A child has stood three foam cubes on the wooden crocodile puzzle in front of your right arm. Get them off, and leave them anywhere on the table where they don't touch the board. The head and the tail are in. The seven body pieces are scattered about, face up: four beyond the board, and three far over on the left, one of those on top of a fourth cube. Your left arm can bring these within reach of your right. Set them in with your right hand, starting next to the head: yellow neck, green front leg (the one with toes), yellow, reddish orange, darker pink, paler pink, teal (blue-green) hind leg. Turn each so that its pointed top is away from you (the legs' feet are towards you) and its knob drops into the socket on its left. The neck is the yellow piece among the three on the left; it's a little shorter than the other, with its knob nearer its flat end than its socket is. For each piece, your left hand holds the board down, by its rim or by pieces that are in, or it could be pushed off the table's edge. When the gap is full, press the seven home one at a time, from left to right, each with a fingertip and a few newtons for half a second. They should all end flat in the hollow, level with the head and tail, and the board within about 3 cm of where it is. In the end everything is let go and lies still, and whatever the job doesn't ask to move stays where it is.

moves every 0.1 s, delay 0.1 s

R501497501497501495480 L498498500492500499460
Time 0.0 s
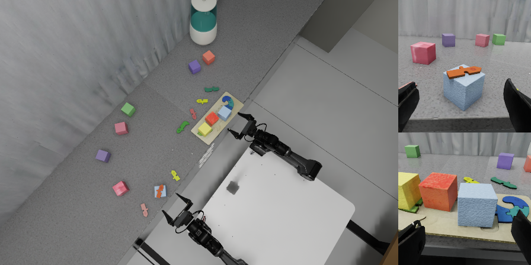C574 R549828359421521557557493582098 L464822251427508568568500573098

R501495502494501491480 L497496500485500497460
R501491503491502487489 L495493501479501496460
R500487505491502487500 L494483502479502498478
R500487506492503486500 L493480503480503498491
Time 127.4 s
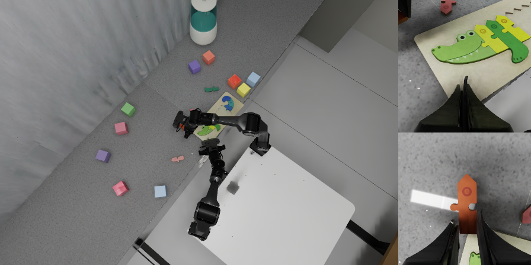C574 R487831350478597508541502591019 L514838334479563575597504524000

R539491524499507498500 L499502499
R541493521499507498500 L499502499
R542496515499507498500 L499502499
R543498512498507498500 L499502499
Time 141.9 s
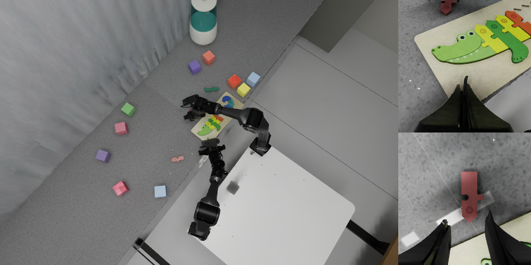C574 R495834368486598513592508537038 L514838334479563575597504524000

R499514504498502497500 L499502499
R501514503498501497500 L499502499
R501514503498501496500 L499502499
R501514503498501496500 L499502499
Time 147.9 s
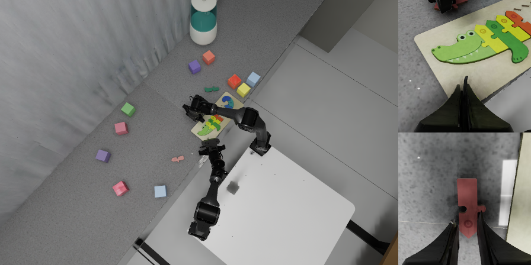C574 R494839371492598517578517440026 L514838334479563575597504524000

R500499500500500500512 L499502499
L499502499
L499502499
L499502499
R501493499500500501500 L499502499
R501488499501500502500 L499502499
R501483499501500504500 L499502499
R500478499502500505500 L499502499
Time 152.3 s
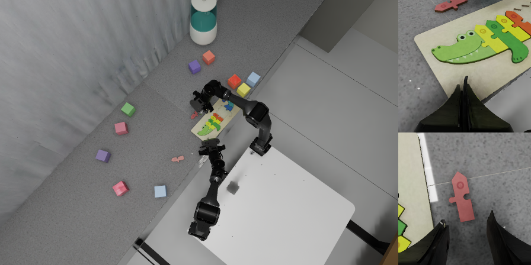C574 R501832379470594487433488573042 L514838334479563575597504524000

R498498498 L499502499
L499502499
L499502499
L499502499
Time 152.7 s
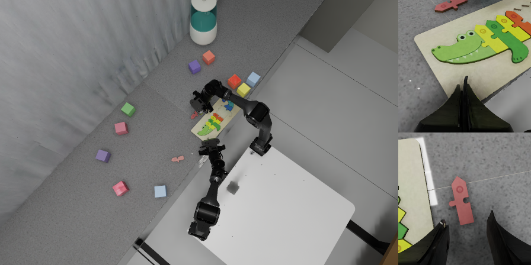C574 R501831378468594487433488573042 L514838334479563575597504524000

L499502499
R499507500499500498500 L499502499
R499512499498500497500 L499502499
R498515499498500496500
R498516498497500496500 L499502499
R497514498498500497500 L499502499
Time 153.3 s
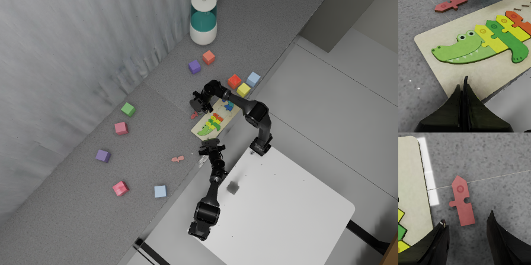C574 R501834378470594485433490574042 L514838334479563575597504524000

R497513498498499497500 L499502499
R497512498498499497500 L499502499
R498513498498499496500 L499502499
R498512498498499496500 L499502499
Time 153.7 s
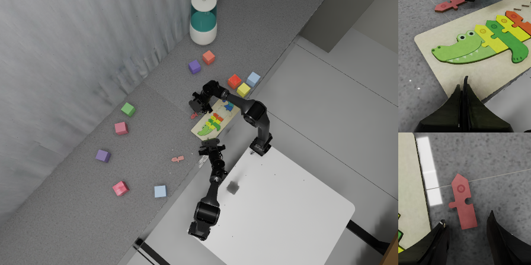C574 R501837378472595484433493574042 L514838334479563575597504524000

R498508498498500497500 L499502499
R499505498 L499502499
R499503498 L499502499
R499502498 L499502499
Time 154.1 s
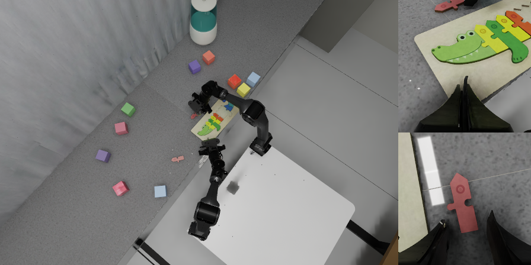C574 R500839378473595483433495574042 L514838334479563575597504524000

R499502498 L499502499
R499502498 L499502499
L499502499
L499502499
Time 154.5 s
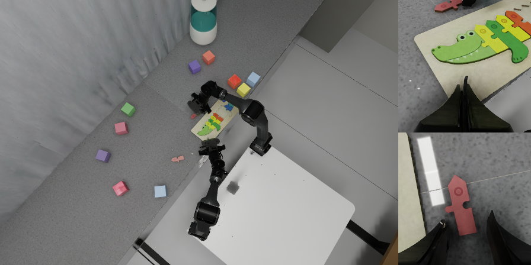C574 R499839378473595483433495574042 L514838334479563575597504524000

L499502499
L499502499
L499502499
L499502499
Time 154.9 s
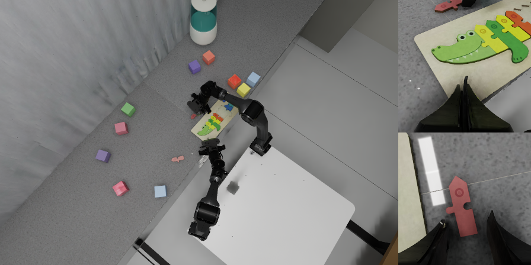C574 R500839378474595482433496574042 L514838334479563575597504524000

L499502499
L499502499
L499502499
R500501500 L499502499
R500501500500499500472 L499502499
R500501500500500500472 L499502499
R501501500500500500484 L499502499
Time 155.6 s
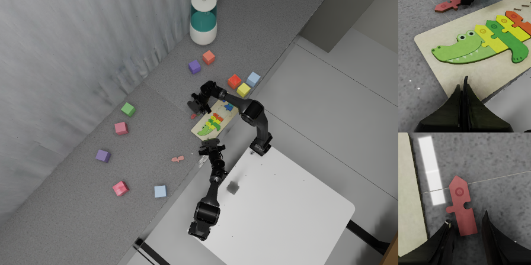C574 R500839378474595482433495574026 L514838334479563575597504524000

R501501500500500500493 L499502499
R500501500500500500493 L499502499
R501501500500500500493 L499502499
L499502499
L499502499
L499502499
L499502499
L499502499
L499502499
L499502499
L499502499
R501496500501500501490 L499502499
R500491500502500502490 L499502499
R502486500502502503490 L499502499
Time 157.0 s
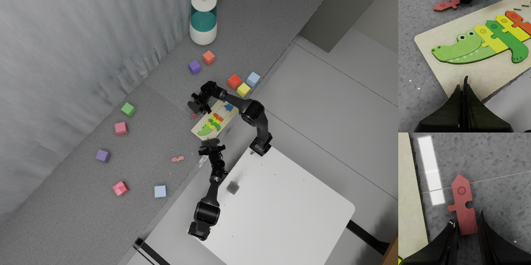C574 R500839378474595483433495574021 L514838334479563575597504524000

R503482500503504503490 L499502499
R507478500502511501490 L499502499
R512478499501518499490 L499502499
R516482498500523497490 L499502499
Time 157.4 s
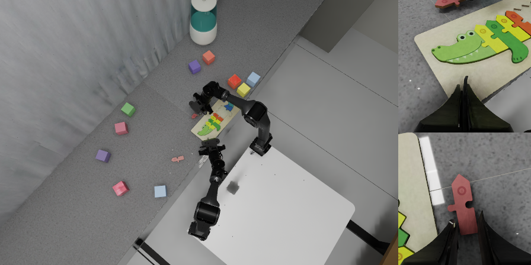C574 R503835377473595486439494579021 L514838334479563575597504524000

R517485497500525496490 L499502499
R517488497500526496490 L499502499
R517490497500526496490 L499502499
R518492498500526496490 L499502499
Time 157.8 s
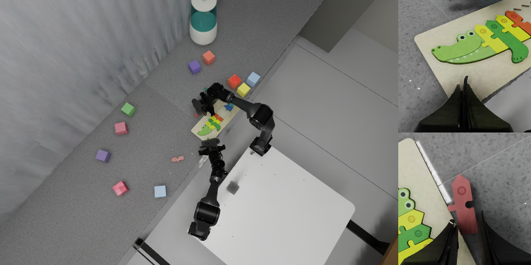C574 R508832375475596491460498592021 L514838334479563575597504524000

R518493498501526497490 L499502499
R518494499502526498490 L499502499
R517494499502526499490 L499502499
R515495501503526501490 L499502499
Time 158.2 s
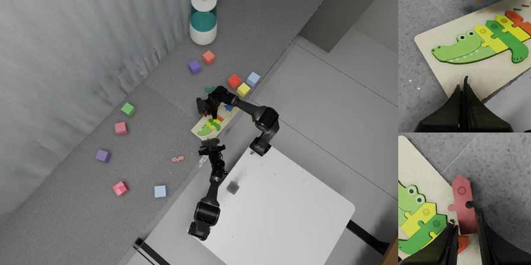C574 R516831373479598497488501599021 L514838334479563575597504524000

R515496502504526501490 L499502499
R515498503504526502490 L499502499
R515498503505526502490 L499502499
R514499503505526503490 L499502499
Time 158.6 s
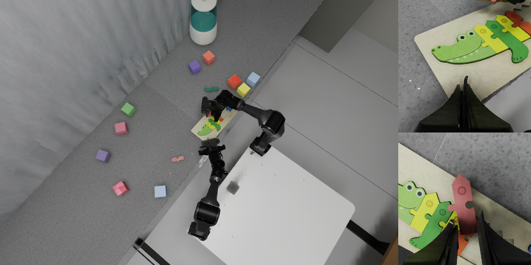C574 R522830371480598504517499599021 L514838334479563575597504524000

R514500504505526503490 L499502499
R514501505505526504490 L499502499
R514502505505526504490 L499502499
R513504505505525504490 L499502499
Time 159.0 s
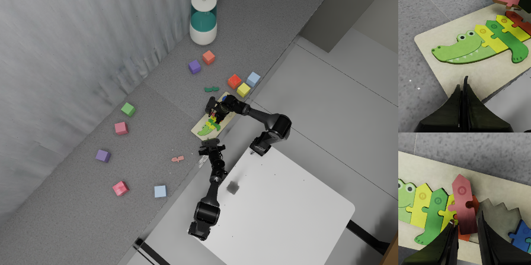C574 R530831368481597513548498588021 L514838334479563575597504524000

R511505506505522504490 L499502499
R507504507506517504490 L499502499
R503504509506513503490 L499502499
R501504509505510503490 L499502499
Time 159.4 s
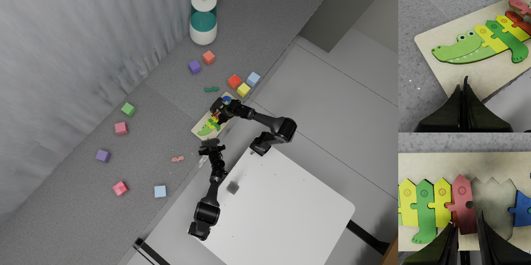C574 R535833367482597519567498575021 L514838334479563575597504524000

R500504510505508503490 L499502499
R499504509505507502490 L499502499
R499504510505507502490 L499502499
R499504510505507502490 L499502499
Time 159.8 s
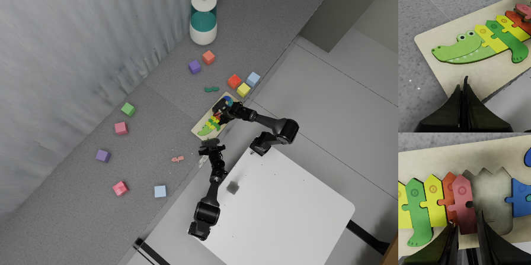C574 R538835367483596521574498567021 L514838334479563575597504524000

R497503510505504502490 L499502499
R495500510505501501490 L499502499
R494499511505499501490 L499502499
R493498511505499500490 L499502499
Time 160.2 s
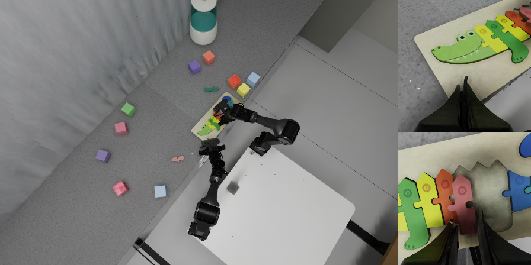C574 R538836366483596523577499564021 L514838334479563575597504524000

R493498511505499500490 L499502499
R493498511504499500490 L499502499
R494499509503499500490 L499502499
R495499506 L499502499
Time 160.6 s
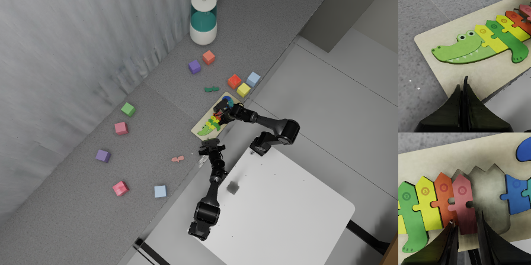C574 R538836368482595525577497564021 L514838334479563575597504524000

R497500504 L499502499
R498500502 L499502499
L499502499
R499500500500500500504 L499502499
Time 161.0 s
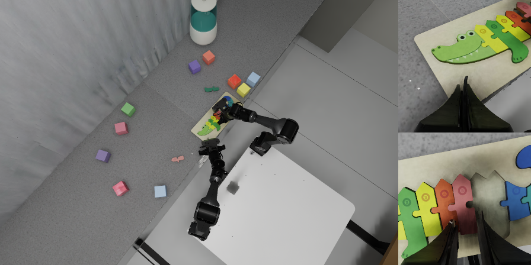C574 R537836369483595526576496565021 L514838334479563575597504524000

L499502499
R500500500500500500490 L499502499
R501501500500498500490 L499502499
R501502500 L499502499
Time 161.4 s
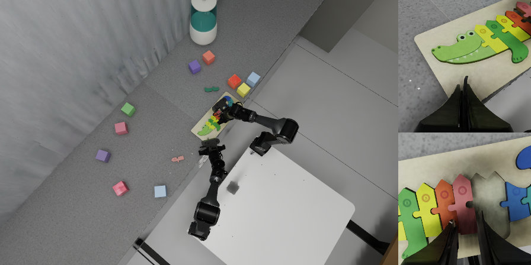C574 R537836369482595526576496565021 L514838334479563575597504524000

R502502500500497500504 L499502499
R502502500 L499502499
R503503499500500500490 L500502499
R503503498 L499502499
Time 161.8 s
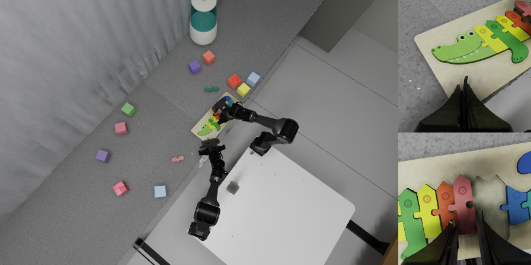C574 R536836370481595527574496567021 L514838334479563575597504524000

R503503498 L499502499
R503501498499500500504 L499502499
R502500499 L499502499
R501500499500500500490 L499502499
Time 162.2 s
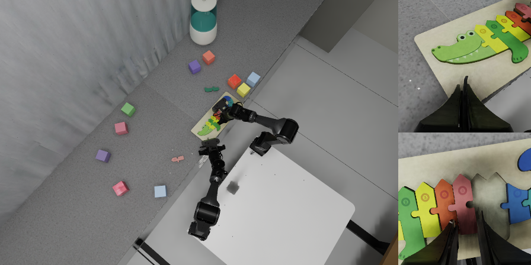C574 R537837369482595526574496567021 L514838334479563575597504524000

L499502499
R500499499500501501504 L499502499
L499502499
R499499500500500500490 L499502499
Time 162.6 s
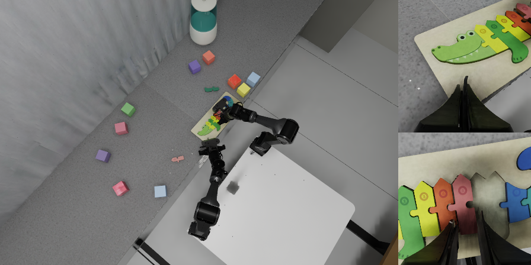C574 R537837369482595526575496567021 L514838334479563575597504524000

L499502499
R499500500500500500504 L499502499
R499500499 L499502499
R500500499500499500490 L499502499
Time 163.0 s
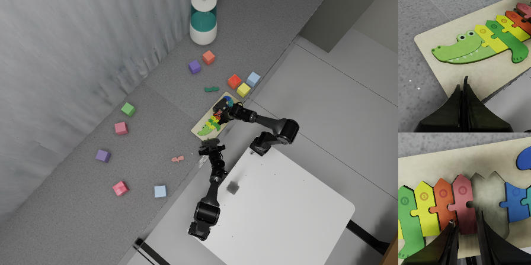C574 R537837369482595526575496566021 L514838334479563575597504524000

L499502499
R500500500500499500504 L499502499
L499502499
R500500500500499500490 L499502499
